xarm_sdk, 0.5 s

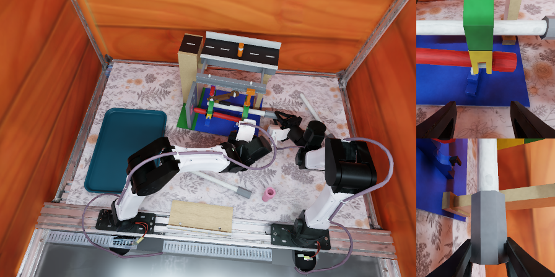R 433 -222 102, 81 55 -19, 26 -4 97, 28. L 335 -86 111, 85 -8 -52, -10 -99 -2, 49. Camera -135 19 940, 47 2 -88, 8 -100 2
right.set_servo_cartesian([433.0, -221.8, 102.2, 101.4, -10.2, 122.4])
right.set_gripper_position(262)
left.set_servo_cartesian([334.5, -85.9, 110.8, -178.1, -58.8, -7.5])
left.set_gripper_position(455)

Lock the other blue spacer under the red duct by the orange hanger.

right.set_servo_cartesian([428.2, -233.3, 101.4, 101.9, -10.4, 123.0])
right.set_gripper_position(0)
left.set_gripper_position(464)
